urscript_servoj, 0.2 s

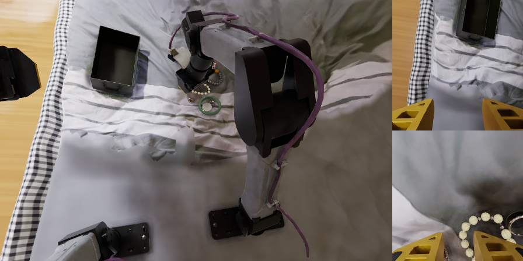R joints 10 125 91 -49 -8 -23, 424 -82 14, 10 15 -98, 55 -83 -8, 21. L joints 12 77 100 -84 7 11, 278 217 318, 50 -1 -87, -1 -100 1, 39. Camera 72 -4 591, 32 -12 -94, -15 -99 8
servoj([0.1751, 2.1737, 1.5856, -0.8634, -0.1342, -0.3936]) # right
rq_move(197) # right
servoj([0.2058, 1.3508, 1.7494, -1.4634, 0.1181, 0.1862]) # left
rq_move(148) # left

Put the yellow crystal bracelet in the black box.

servoj([0.1751, 2.1738, 1.5561, -0.8503, -0.1100, -0.3875]) # right
rq_move(200) # right
rq_move(152) # left
